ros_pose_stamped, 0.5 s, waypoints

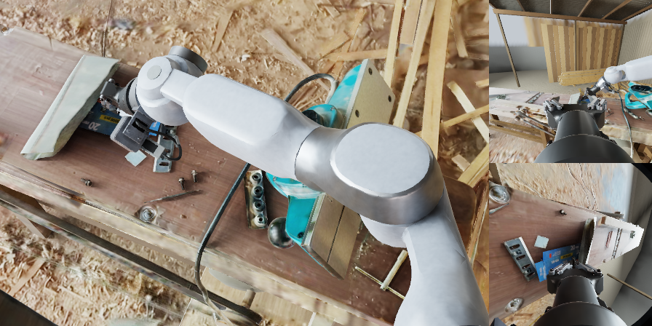R 708 171 38, 44 49 -75, 29 72 64, 6. L 420 330 258, 93 -26 -25, -26 -96 0, 90. Camera 121 -26 941, 44 -4 -90, -10 -100 0
right_pose: {position: {x: 0.7078, y: 0.1707, z: 0.0381}, orientation: {x: 0.214, y: 0.911, z: 0.309, w: 0.169}}
right_gripper: {position: 0.0064}
left_pose: {position: {x: 0.4198, y: 0.3298, z: 0.2584}, orientation: {x: 0.784, y: -0.106, z: 0.606, w: 0.081}}
left_gripper: {position: 0.0898}

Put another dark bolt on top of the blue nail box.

right_pose: {position: {x: 0.7024, y: 0.1627, z: 0.0683}, orientation: {x: 0.214, y: 0.911, z: 0.310, w: 0.170}}
right_gripper: {position: 0.0175}
